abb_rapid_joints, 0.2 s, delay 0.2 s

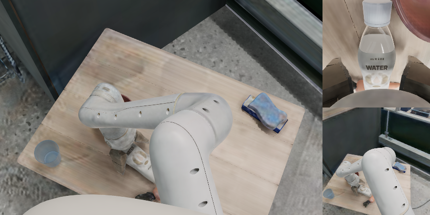R joints 28 54 39 83 -31 79 12, 499 127 30, -18 -33 -93, 88 -48 0, 98. Camera 105 -13 1272, 42 6 -90, 13 -99 0
MoveAbsJ [27.8,53.7,39.0,82.7,-30.5,78.9,12.2], vmax, fine, tool0;
g_MoveTo 97.8;

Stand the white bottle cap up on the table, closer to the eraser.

MoveAbsJ [27.9,53.9,38.8,82.6,-30.5,78.8,12.2], vmax, fine, tool0;
g_MoveTo 94.5;
